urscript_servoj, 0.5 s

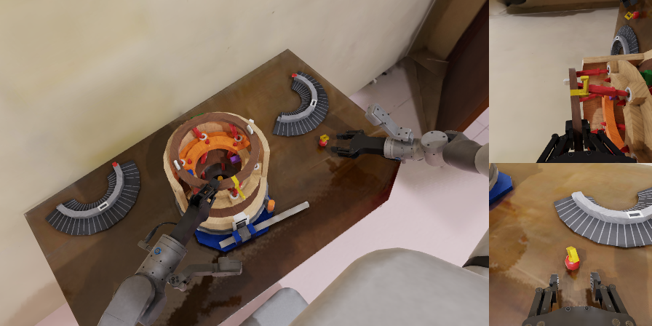R joints -1 69 -52 -56 74 -31 33, 368 -512 38, 80 34 -50, 39 -92 0, 42. L joints -45 40 84 -97 40 -7 17, 404 -105 248, 34 -94 0, -1 0 -100, 11. Camera 130 48 901, 37 -31 -88, -65 -76 0
servoj([-0.0131, 1.2128, -0.9032, -0.9839, 1.2830, -0.5478, 0.5798]) # right
rq_move(107) # right
servoj([-0.7794, 0.7040, 1.4621, -1.6947, 0.6915, -0.1297, 0.3018]) # left
rq_move(216) # left

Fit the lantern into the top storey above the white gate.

servoj([-0.0116, 1.2109, -0.9054, -0.9800, 1.2800, -0.5481, 0.5799]) # right
rq_move(106) # right
servoj([-0.7900, 0.6931, 1.4685, -1.6518, 0.6997, -0.1785, 0.3287]) # left
rq_move(255) # left
